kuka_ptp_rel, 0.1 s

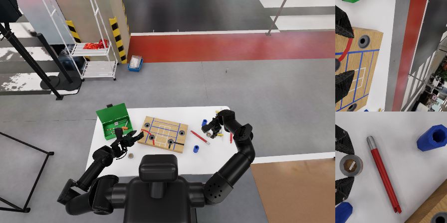R joints -95 -49 130 -65 -13 -19 50, 498 -380 46, 1 10 -100, 89 46 6, 43. L joints 4 52 -13 -120 73 25 11, 488 162 141, 75 -49 -44, -33 -86 40, 61. Camera -108 -42 1327, 55 -1 -84, -2 -100 -1

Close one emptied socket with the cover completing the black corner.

R: PTP_REL {A1 -0.40, A2 -1.38, A3 -0.64, A4 -2.01, A5 -1.63, A6 0.14, A7 -0.29}
R: GRIP(0.0)
L: PTP_REL {A1 0.66, A2 -0.57, A3 -0.17, A4 -0.30, A5 -0.19, A6 -1.06, A7 -0.81}
L: GRIP(66.6)
